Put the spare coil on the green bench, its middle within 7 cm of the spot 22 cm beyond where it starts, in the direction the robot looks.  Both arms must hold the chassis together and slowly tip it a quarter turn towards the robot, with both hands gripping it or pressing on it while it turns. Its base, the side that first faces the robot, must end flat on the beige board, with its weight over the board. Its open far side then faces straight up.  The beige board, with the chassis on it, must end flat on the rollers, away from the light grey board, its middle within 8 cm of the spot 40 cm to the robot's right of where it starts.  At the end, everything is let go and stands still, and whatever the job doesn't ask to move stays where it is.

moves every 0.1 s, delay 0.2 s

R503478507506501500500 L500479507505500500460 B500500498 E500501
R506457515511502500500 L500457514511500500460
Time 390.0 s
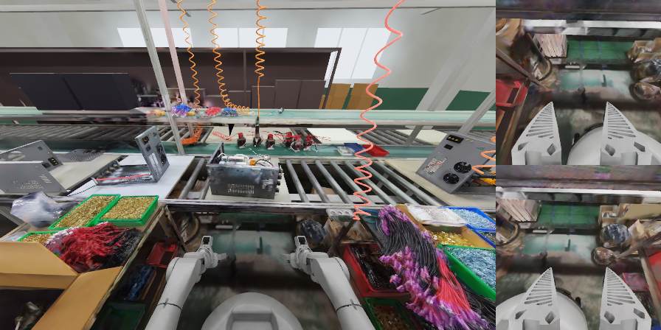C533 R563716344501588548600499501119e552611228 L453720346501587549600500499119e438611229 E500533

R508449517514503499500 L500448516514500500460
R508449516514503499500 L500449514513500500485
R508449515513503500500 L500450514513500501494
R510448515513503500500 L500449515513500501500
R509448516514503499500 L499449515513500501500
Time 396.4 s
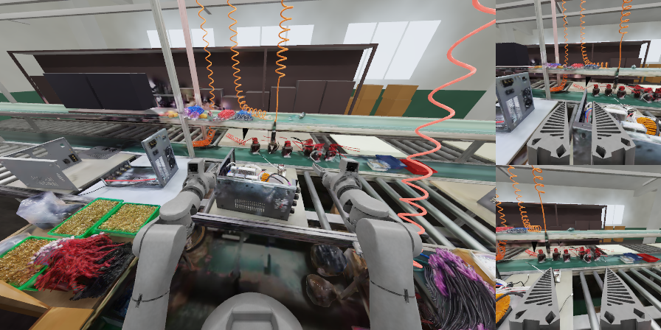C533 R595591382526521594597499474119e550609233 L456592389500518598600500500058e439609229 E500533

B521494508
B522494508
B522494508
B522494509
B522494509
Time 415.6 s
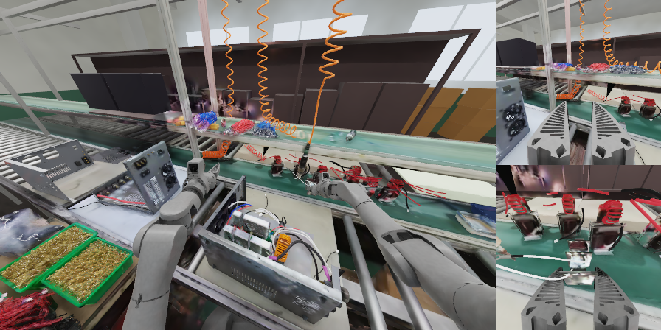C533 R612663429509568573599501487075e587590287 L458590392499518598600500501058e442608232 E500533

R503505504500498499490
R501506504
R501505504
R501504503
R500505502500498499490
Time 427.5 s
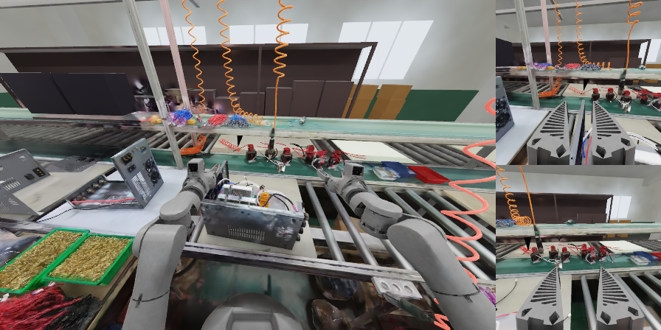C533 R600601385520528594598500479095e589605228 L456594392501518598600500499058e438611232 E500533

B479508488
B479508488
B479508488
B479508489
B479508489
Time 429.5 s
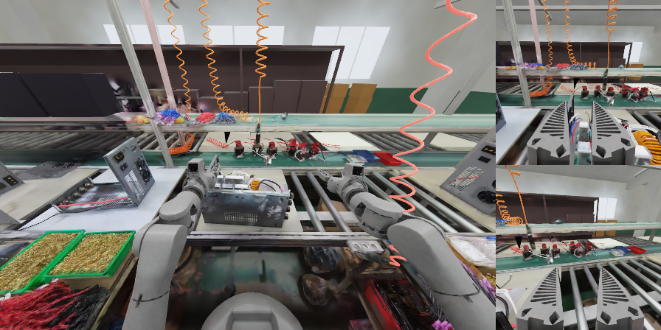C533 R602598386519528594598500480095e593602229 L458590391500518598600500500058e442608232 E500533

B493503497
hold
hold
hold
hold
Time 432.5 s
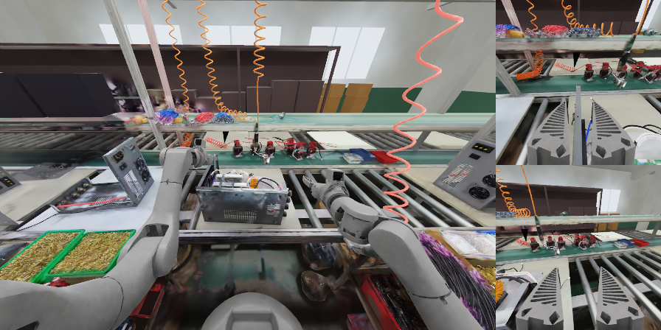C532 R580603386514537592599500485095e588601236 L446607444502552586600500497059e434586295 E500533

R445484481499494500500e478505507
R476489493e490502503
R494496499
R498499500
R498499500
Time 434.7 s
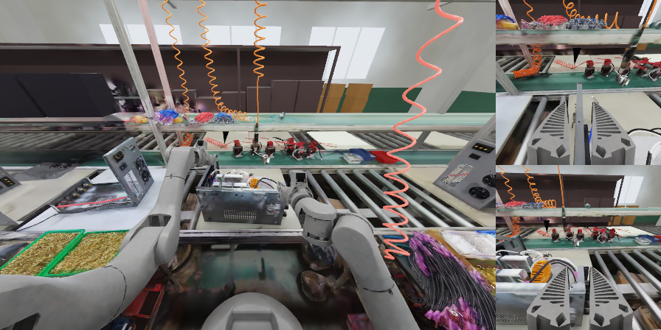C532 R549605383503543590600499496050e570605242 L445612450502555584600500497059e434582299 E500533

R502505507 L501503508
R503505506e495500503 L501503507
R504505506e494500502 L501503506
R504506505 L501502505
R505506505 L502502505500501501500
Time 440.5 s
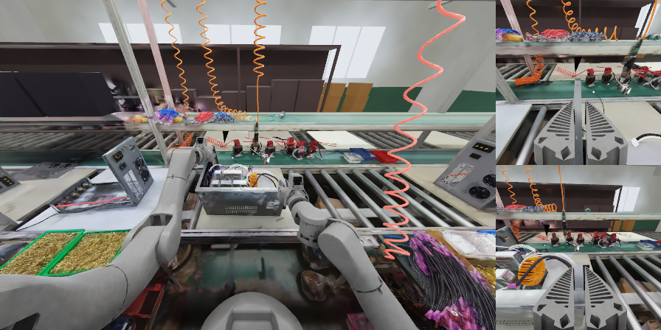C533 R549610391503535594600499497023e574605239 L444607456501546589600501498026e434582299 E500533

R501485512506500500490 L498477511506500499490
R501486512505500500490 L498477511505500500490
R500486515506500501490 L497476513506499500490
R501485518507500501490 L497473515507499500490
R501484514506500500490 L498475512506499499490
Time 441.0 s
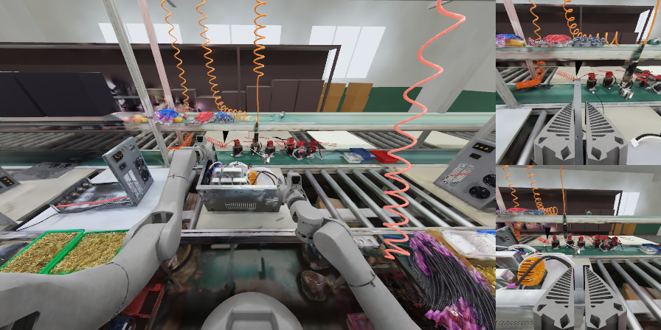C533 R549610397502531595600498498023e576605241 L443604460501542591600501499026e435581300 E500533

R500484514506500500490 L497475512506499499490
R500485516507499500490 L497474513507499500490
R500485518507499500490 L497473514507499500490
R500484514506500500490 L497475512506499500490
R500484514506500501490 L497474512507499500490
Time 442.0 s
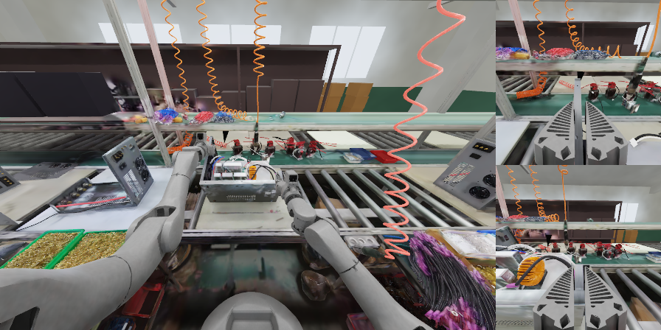C533 R549611410500520598600499501023e577605248 L442597469499532595600500501026e436578303 E500533

R499484512507499501490 L496472507507499500490
R499486508508500500490 L496474504508499500490
R499490507509500500490 L496474502510499500490
R499495502508499501490 L496480496509499500490
R499497498507499501490 L496486492507499500490
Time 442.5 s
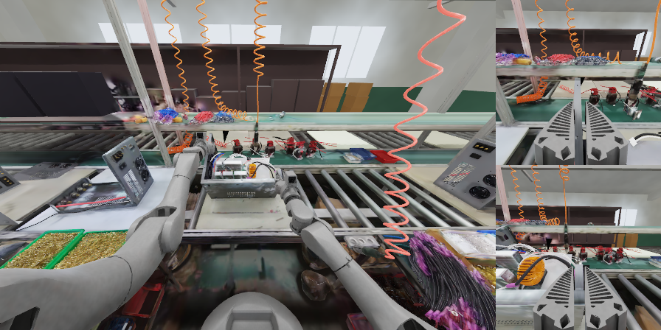C533 R549612414499512599600498501023e576605249 L441594471498525597600500502026e436579303 E500533

R499499495506500500490 L496490490506499500490
R499502492504500500490 L497492488504499500490
R499504489 L497494485
R499507488 L498496484
R499506491 L498498489
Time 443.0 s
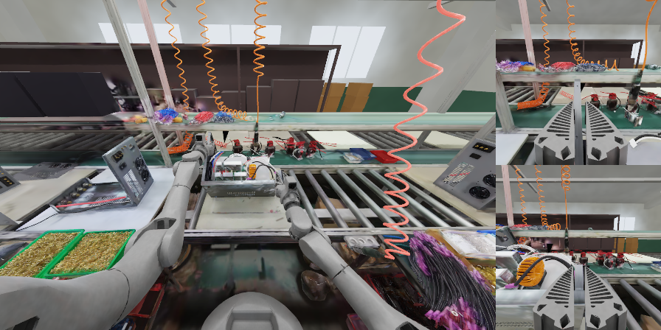C533 R549614414498504600600498502023e576605248 L441591468497516599600500503025e436584298 E500533

R498506491 L498498489
R498507489 L498498486
R498508487 L498498483
R498509487 L498499483
R498507491 L497500489
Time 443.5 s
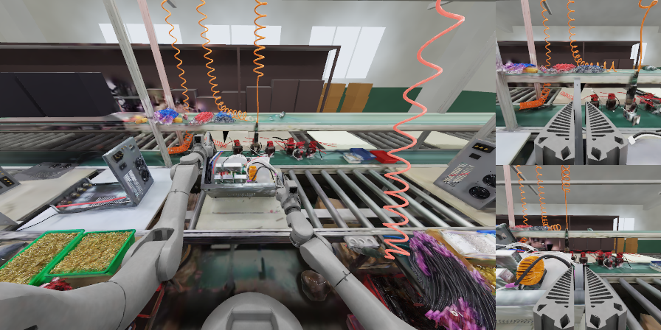C533 R549615410498503600600499502023e576605244 L441589462497515599600500503025e436588292 E500533

R498507491 L497500489
R498508490 L498500486
R498509488 L498500484
R498509488 L498500484
R498507491 L498501489
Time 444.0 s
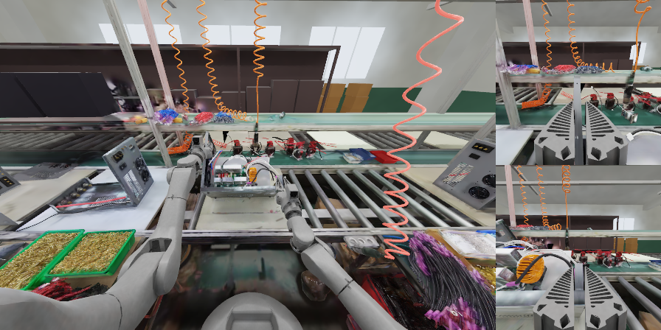C532 R549617406498502600600499502023e577605241 L441588456497515599600501503025e436592287 E500533

R498507491 L498501489
R498508490 L498501486
R498509489 L498501484
R498509489 L498501484
R498507492 L498502489
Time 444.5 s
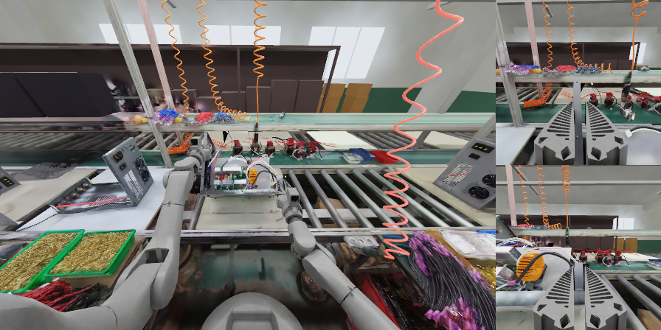C532 R550619402498503600600499502023e577604238 L441587450497515599600501503025e436595282 E500533

R498508492 L498502489
R498509490 L498502486
R498510489 L498502484
R498510489 L498503484
R498508492 L498503489
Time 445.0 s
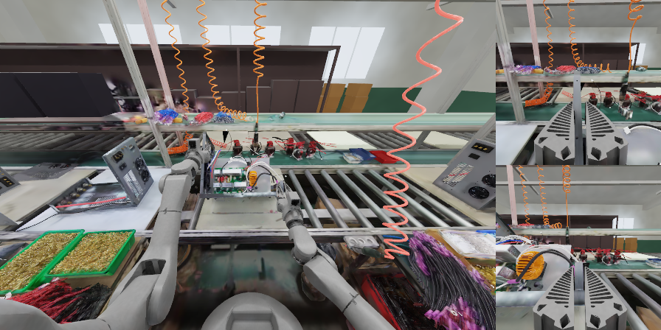C532 R550621399498503600600499502023e578604235 L441586444497515599600501503025e436597277 E500533

R498508492 L498503489
R498509491 L498503486
R498510489 L498504484
R498510489 L498504484
R498508492 L498504489
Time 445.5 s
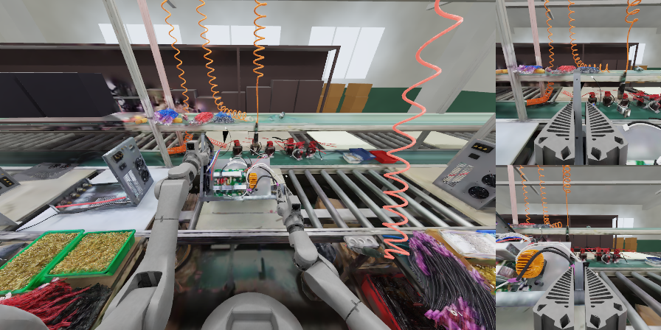C532 R550624395498503600600499502023e578604233 L442586437497515599600501503025e437599272 E500533

R498508492 L498504489
R498509491 L498505486
R498510490 L498505484
R498510490 L498505484
R498508493 L498505489
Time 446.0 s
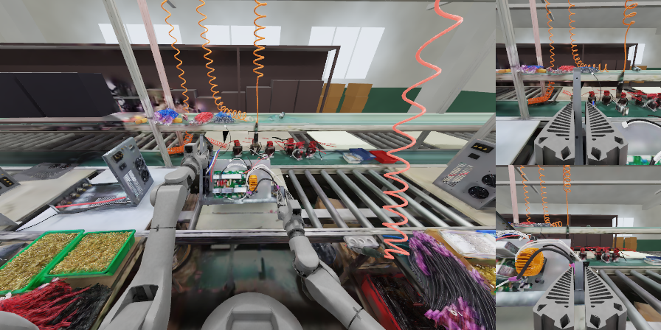C532 R550627392498503600600499502023e578603230 L442587431497514599600500503025e437601267 E500533

R498508493 L498505489
R498509492 L498506486
R498510491 L498507484
R498510491 L498507484
R498511492 L498507484
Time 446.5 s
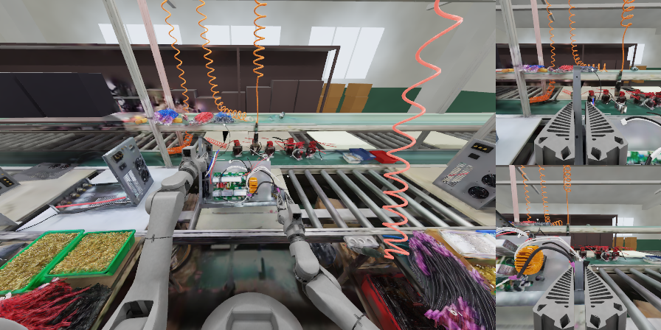C532 R550630389498503600600499502023e578603229 L442588425497514599600500503025e437602261 E500533

R497511492 L497508484
R498511493 L498508484
R498511493 L498508486
R498511493 L498508487
R498512493 L498509486
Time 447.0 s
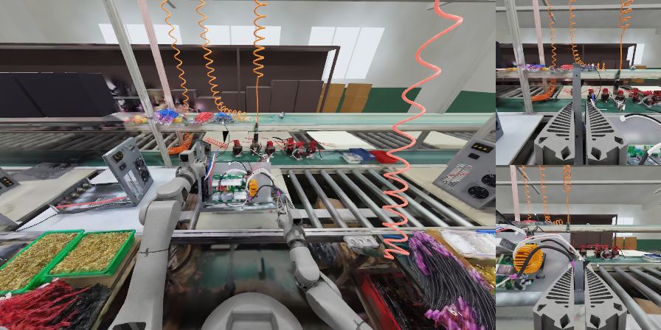C532 R550633387498502600600499502023e577603228 L442589419497514599600500503025e437604254 E500533

R498513492 L498509484
R497512493 L498509486
R497512493500500500490 L498509487
R497513493 L498510486
R498514494 L498511485
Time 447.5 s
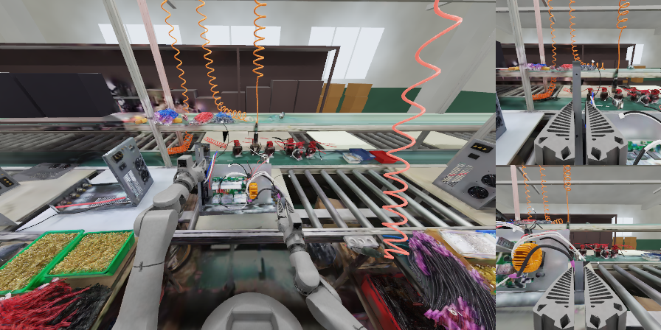C532 R550637384498502600600499502022e576603227 L442591412497514599600500503025e437604246 E500533

R498513495500500499490 L498511487
R497513495 L497512487
R497515495500500500490 L498512486
R498516495 L498513485
R499515496500500500490 L499513488
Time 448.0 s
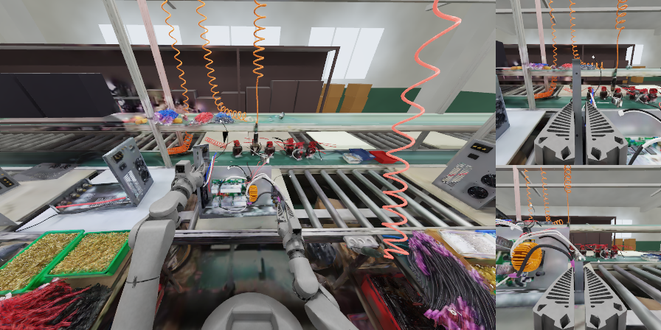C533 R547648375500499600600499500022e569611221 L440601401499514599600500501025e433612235 E500533

R498515496 L499514488
R498516496500500499490 L498515487
R498517496 L498516486
R499515496500499500490 L498515488
R499515496 L498515488
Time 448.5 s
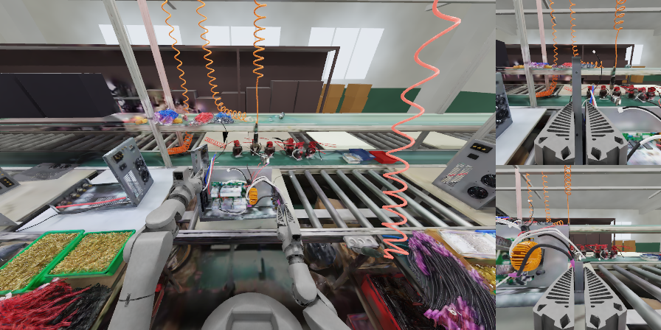C533 R547652374501496600600499499022e566612224 L440604395499514599600500501025e434611227 E500533

R499516497500500499490 L498516488
R499517497 L498517488
R499516497 L498516488
R499515498499500500490 L498515489
R499514498 L498515491
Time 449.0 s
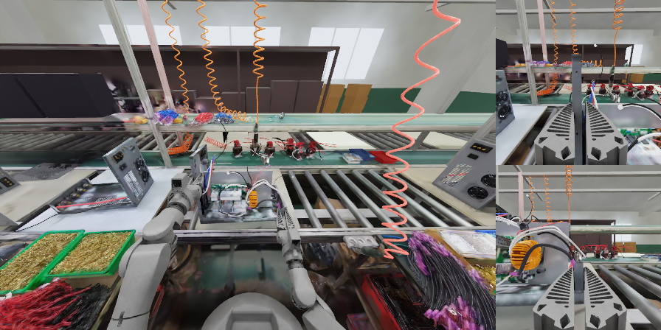C533 R547656372500494600600499500022e563613228 L440607390499514599600500501025e434610221 E500533

R499513499 L498514492
R499512499499500499490 L498513493
R499511499 L498512493
R499510499 L498511494
R499509499500500500490 L498510495
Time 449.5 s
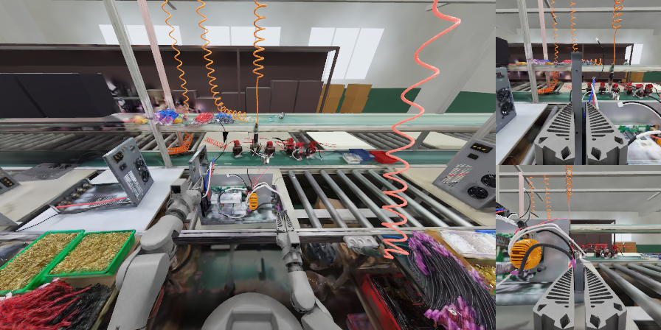C533 R547660372500493600600499500022e561613231 L440611386499514599600500501025e434608216 E500533

R500508499 L498509496
R499507500 L498508497
R499507500 L497507497
R499506500 L497507497
R499506500 L498507497
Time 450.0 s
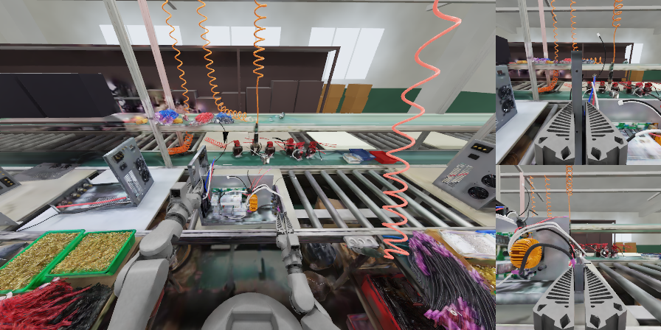C533 R547662371500493600600499500022e559613234 L440613384499515599600500501025e434608213 E500533

R499505499 L498506497
R500505500 L497506497
R500505500 L498505498
R500504500 L498505498
R500504500 L498505499
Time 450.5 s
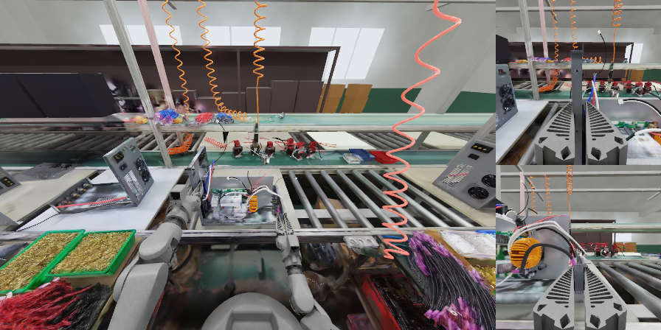C533 R547664371500493600600499500022e557613236 L440615382499515599600500501025e434607211 E500533

R500504500 L498504499
R500504500 L498504498
R500504500 L498505498
R500504500 L498505498
R500504500 L498504498
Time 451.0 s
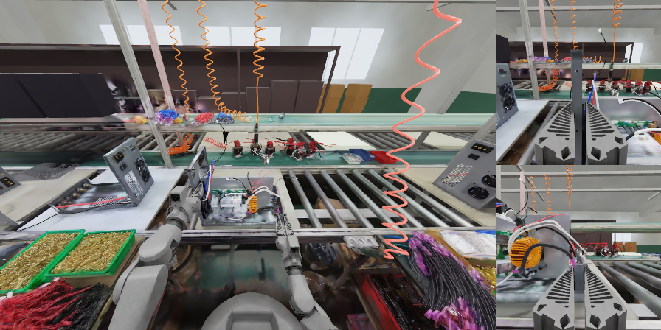C533 R547665371500493600600499500022e556613238 L440616381499515599600500501025e435607210 E500533

R500504500 L498505498
R500504500 L498505499
R500504500 L498504499
R500503501 L498504499
R500503501 L498503500
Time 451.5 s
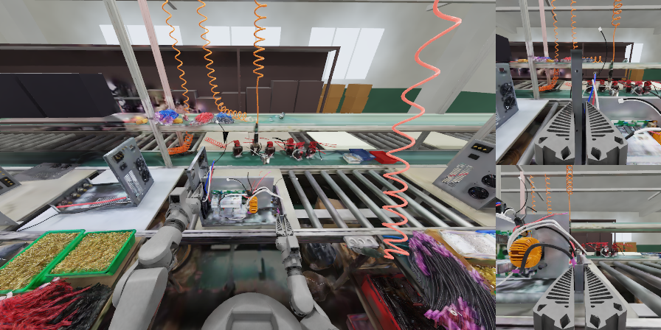C533 R547665371500493600600499500022e556613239 L440617381499515599600500501025e435606209 E500533

R500502500 L498502500
R500502500 L498502500
R500502500 L498502500
L498502500
L498502500
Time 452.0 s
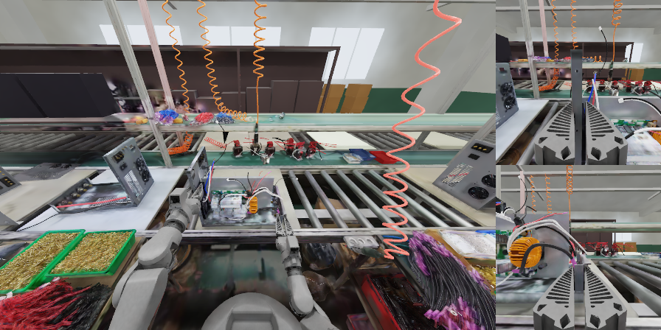C533 R547666371500493600600499500022e555613239 L440617380499515599600500501025e435606209 E500533

L498502500
R500500500500500500533 L498502501
R500499500500500500533 L498502501
R500498494500500500528 L498501501
R500499488500500500505
R499500488
R499500488 L501501501
R499499486498500499500 L503501501
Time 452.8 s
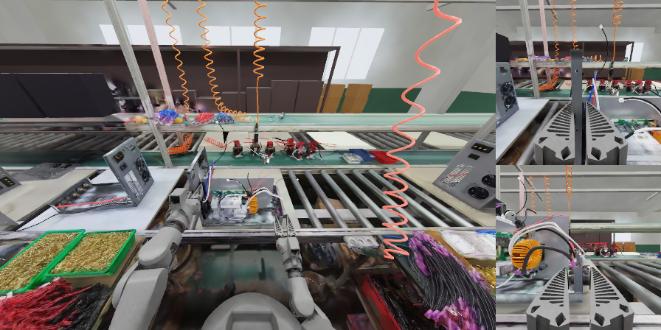C533 R547665368500493600600499499053e557613235 L440618380499515599600500501025e435606209 E500533

R500500484e512498474 L504502501
R501501488 L504502501
R500500490498499500500 L510502501
R498497488497499500500 L516502501
R501498485497500500500 L520502501
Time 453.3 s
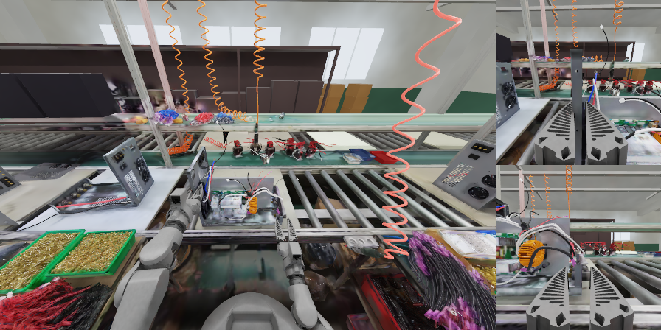C533 R547664363501495600600499499053e561613227 L440618380498515599600500503025e435606209 E500533

R503499489 L516502500
R503499493498500499500 L514502500
R502498495 L514502500
R502498494498500500500 L516502500
R502498495498500500500 L518502500
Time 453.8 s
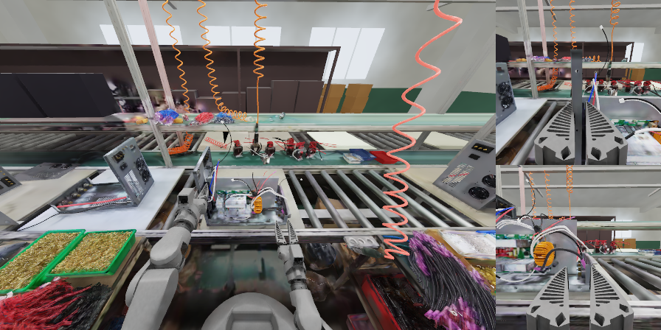C533 R546663358500499600600499500053e565611218 L447618381498515599600500502025e437607210 E500533

R503498495498500499500 L518502500
R502498495498500499500 L518502500
R502498495498500500500 L517502500
R503498495498500500500 L517502500
R503498495498500500500 L518502501
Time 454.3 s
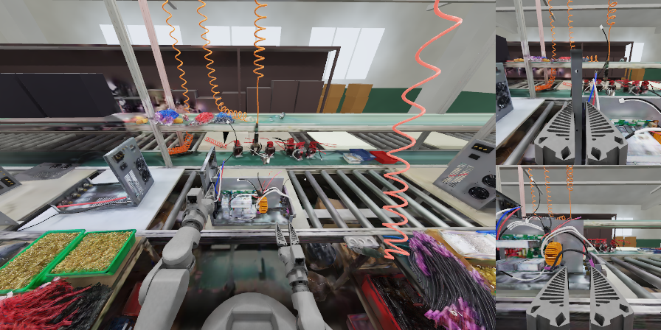C533 R546661355500502600600499500053e568609213 L454618380498515599600500502025e440607211 E500533

R502498496498500500500 L518502501
R502497496498500499500 L518502501
R502497496 L517502501
R502498496498500500500 L518502501
R502497497 L518502500
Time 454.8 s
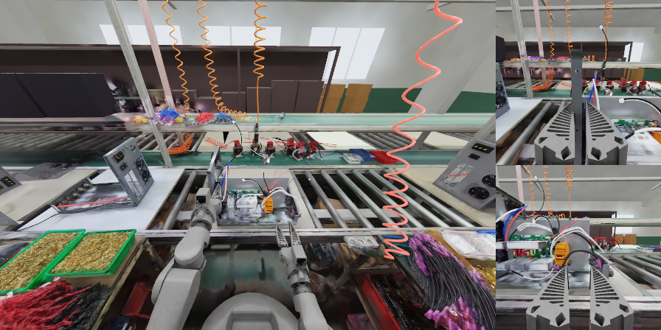C533 R546660353500505600600499500053e570607208 L462618380498515599600500502025e442608212 E500533

R502497497498500499500 L518502500
R502497496 L517502501
R502498498 L518502501
R502500500 L518502501e499502507
R502500501 L518502501e498502507
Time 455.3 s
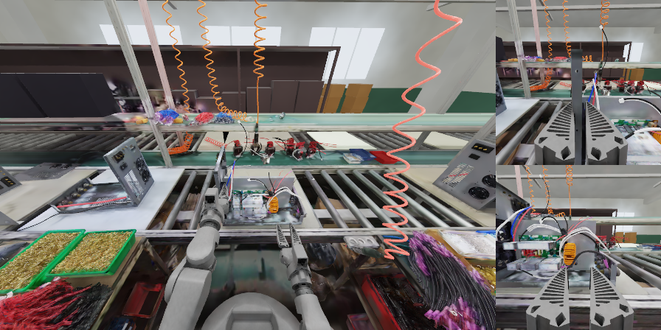C533 R546659351500508600600499500053e572606205 L469618380498515599600500502025e445609213 E500533

R502499501 L518502501
R502499501 L518502501
R502499501 L519502501
L519502500
L518502500
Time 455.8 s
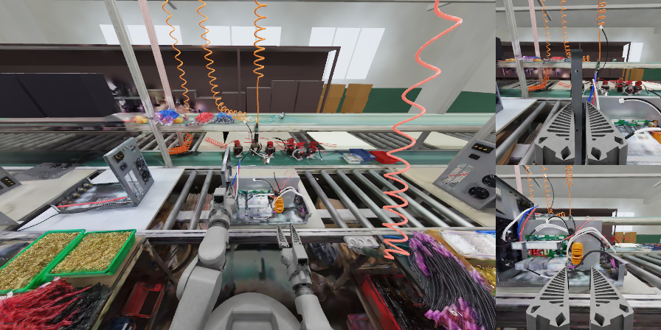C533 R547659351500508600600499500053e572605205 L477618380498515599600500502025e446609215 E500533

L518502501
L519502501e500502509
L519502501e499503509
L518502501
L518502501
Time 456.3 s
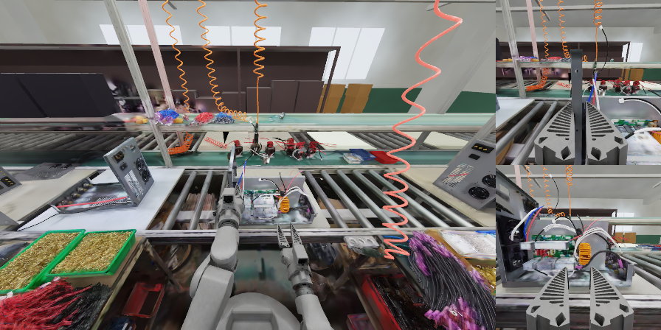C533 R547659351500508600600498500053e572605205 L484618380497515599600500503025e448610218 E500533

L518502500
L518502500
L518502500
L519502501e500503511
L519502501e499503512
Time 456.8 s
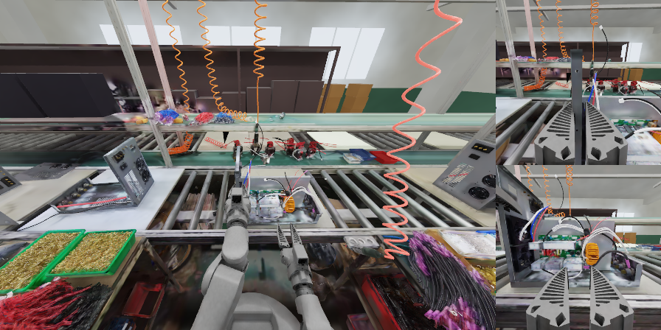C533 R547659351500508600600498500053e572605205 L491618380498515599600500502025e451611220 E500533

L519502501
L519502501
L519502500
L519502500
L518502500e501502511
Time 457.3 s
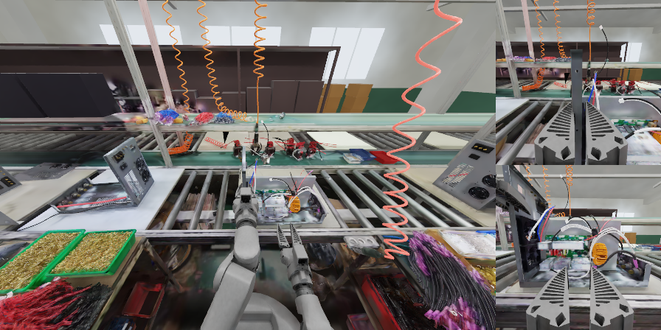C533 R547659351500508600600498500053e572605205 L499618381498515599600500502025e452611224 E500533

L519502501e500502513
L519502501
L519502501
L518502500
L519502500
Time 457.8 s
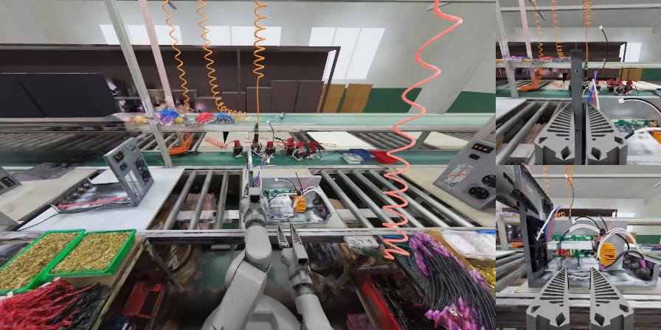C533 R547659351500508600600498500053e572605205 L506618381498515599600500503025e454612228 E500533

L519502500e501502514
L520502500e500502515
L519502501
L519502501
L519502501
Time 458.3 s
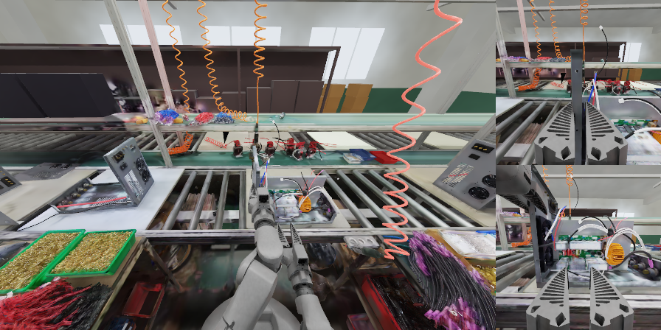C533 R547659351500508600600498500053e572605205 L514618380497515599600500503025e457612233 E500533

L519502500
L518502500e501501515
L518502500e500501517
L519502501
L519502501
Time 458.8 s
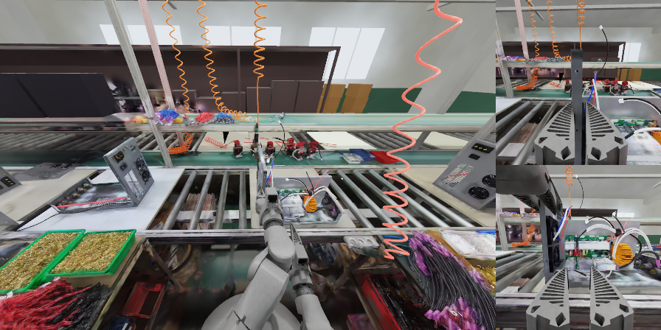C533 R547658351500508600600498500053e572605205 L521618380497515599600500503025e460612237 E500533

L519502500
L518502500
L513502500
L512502500
L512502500e503499510
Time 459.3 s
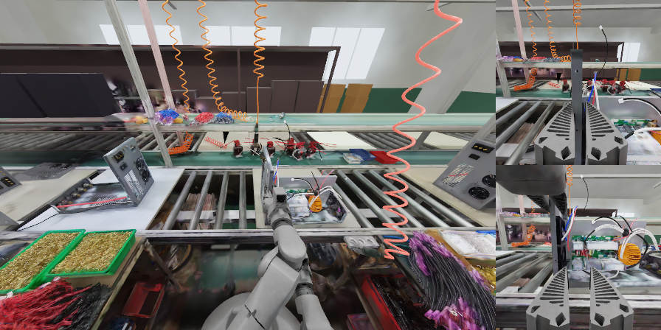C533 R547658351500508600600498500053e572605205 L529618381498515599600500502025e463611241 E500533

L514502500e503499511
L514502500
L513502500
L512502500
L511502500
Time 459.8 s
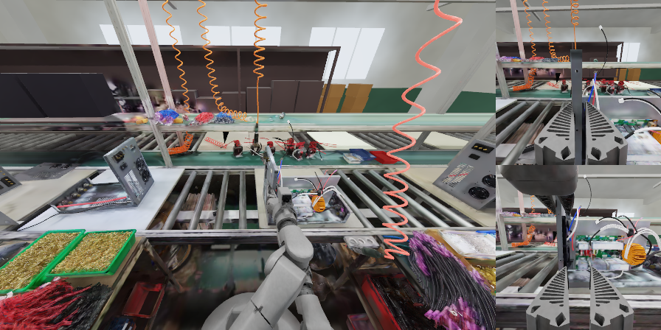C533 R547658351500508600600498500053e572605205 L533618381497515599600500503025e465611244 E500533

L510502499
L509502499
L509502499
L509502499
L509502499
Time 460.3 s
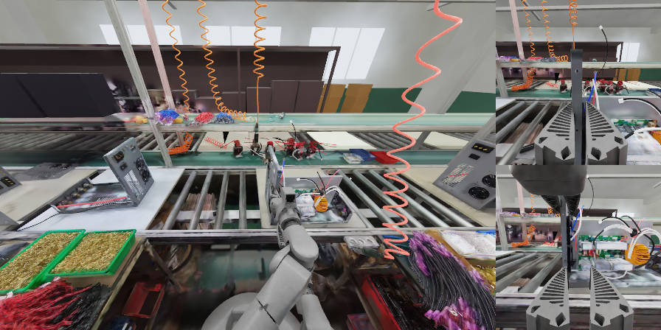C533 R547658351500508600600498500053e572605205 L536618381498515599600500503025e467610246 E500533

L508502500
L507502500
L507502499
L506502499
L506502499
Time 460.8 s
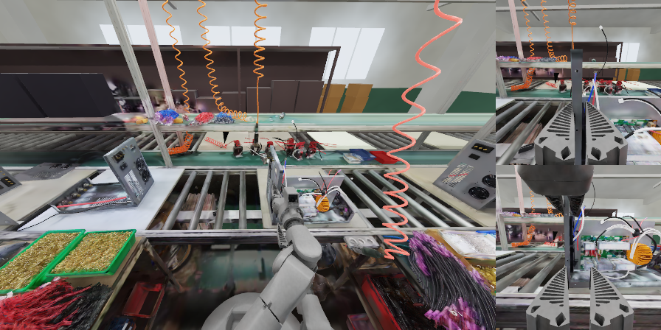C533 R547658351500508600600498500053e572605205 L538618381498515599600500502025e469610247 E500533

L506502499
L507502499
L507502499
L507502499
L506502499
